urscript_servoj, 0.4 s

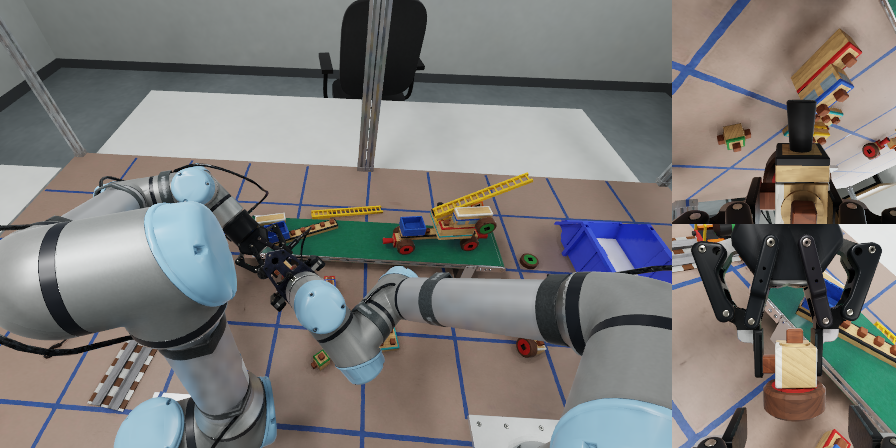R joints 145 -73 116 -174 -110 -8, 350 181 194, 64 29 -71, 68 -65 34, 68. L joints -70 -96 -112 -105 58 -6, 387 219 175, -37 -70 -61, 70 -64 31, 43. Camera -110 57 897, 67 3 -74, 6 -100 1
servoj([2.5223, -1.2791, 2.0242, -3.0344, -1.9247, -0.1313]) # right
rq_move(57) # right
servoj([-1.2202, -1.6761, -1.9532, -1.8260, 1.0183, -0.1130]) # left
rq_move(129) # left

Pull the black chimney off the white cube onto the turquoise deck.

servoj([2.4679, -1.4049, 1.8905, -2.6935, -1.8391, -0.0175]) # right
rq_move(58) # right
rq_move(246) # left
